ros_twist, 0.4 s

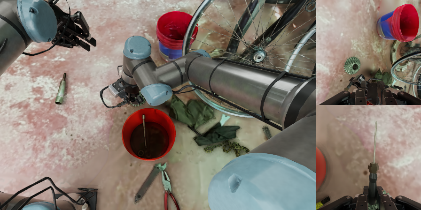R 424 98 87, -2 21 -98, 77 63 12, 17. L 507 193 327, 3 -57 -82, 12 -81 57, 25. Camera 78 5 765, 42 -4 -91, -5 -100 2

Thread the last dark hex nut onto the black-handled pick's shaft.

right_twist: {linear: {x: 0.002, y: 0.018, z: -0.015}, angular: {x: -0.07, y: -0.02, z: 0.07}}
right_gripper: {position: 0.000}
left_twist: {linear: {x: 0.000, y: 0.000, z: 0.000}, angular: {x: 0.00, y: 0.00, z: 0.00}}
left_gripper: {position: 0.025}
